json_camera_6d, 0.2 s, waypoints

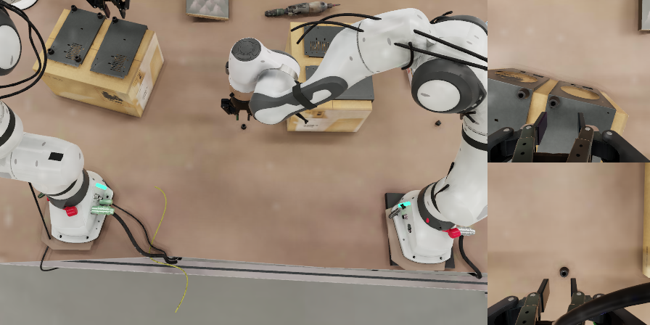R -2 -149 1246, -1 33 94, 100 4 0, 32. L -395 -459 1196, 0 33 94, 100 5 -1, 44. Camera 1205, 1 -33 -94
{"right": {"position": [-0.002, -0.149, 1.246], "rotation": [0.037, -0.942, 0.333, 0.999, 0.039, 0.000], "gripper": 0.032}, "left": {"position": [-0.395, -0.459, 1.196], "rotation": [0.047, -0.942, 0.333, 0.999, 0.045, -0.012], "gripper": 0.044}}

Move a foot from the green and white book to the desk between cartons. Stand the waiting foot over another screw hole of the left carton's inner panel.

{"right": {"position": [0.021, -0.172, 1.204], "rotation": [0.030, -0.943, 0.332, 1.000, 0.031, -0.003], "gripper": 0.033}, "left": {"position": [-0.366, -0.448, 1.177], "rotation": [0.029, -0.943, 0.333, 1.000, 0.030, -0.003], "gripper": 0.043}}
